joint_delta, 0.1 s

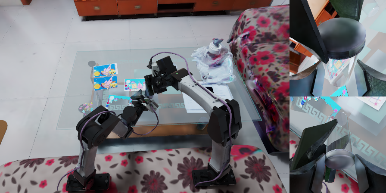R joints 29 112 100 -39 -17 10, 399 -14 156, 38 55 -74, 50 -80 -34, 53. L joints -39 119 43 81 -9 48, 423 22 107, 86 -50 7, -30 -62 -73, 51. Camera -110 26 879, 56 -1 -83, -3 -100 -1

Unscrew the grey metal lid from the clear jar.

R504467443570505520489 L501499498520501500489
